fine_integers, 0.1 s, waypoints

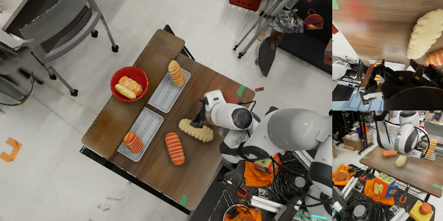R 622 -37 76, 47 -11 -87, -8 98 -17, 88. Camera 524 336 1204, 17 -25 -95, -82 -57 0
62193,-3698,7615,-1626,26422,-1963,8800

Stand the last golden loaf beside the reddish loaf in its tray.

56517,-5,7836,-1849,27385,-436,8781
